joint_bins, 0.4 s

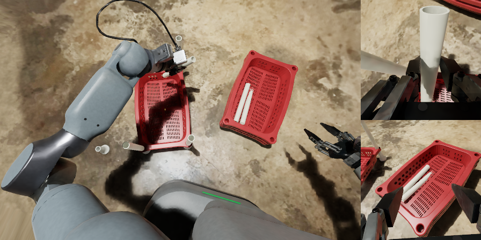R joints -112 31 48 124 47 -15 -15, 378 -237 345, 68 51 -53, 56 -82 -7, 71. L joints 55 -36 -15 -95 -5 22 45, 539 290 287, 55 -40 -73, -80 -50 -32, 24. Camera 156 204 903, 22 6 -97, 26 -97 0

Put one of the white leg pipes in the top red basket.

131 123 118 126 122 137 120 177 100 119 164 120 162 133 142 0
